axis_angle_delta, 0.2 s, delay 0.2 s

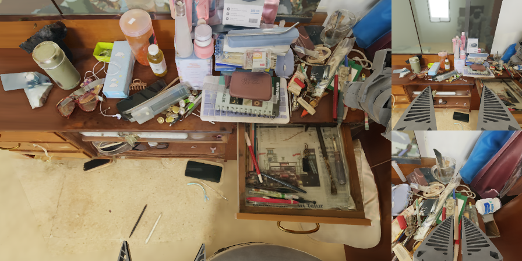R 765 -192 122, 64 -23 -74, -19 -97 13, 18. L 338 266 269, 93 2 -37, 2 -100 1, 119. Camera 370 192 717, 38 7 -92, 5 -100 -5

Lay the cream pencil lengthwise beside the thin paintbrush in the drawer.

right position: 0.0 0.1 -1.1; rotation: -0.70 0.34 0.63 0.3; gripper: 1.9
left gripper: 11.9
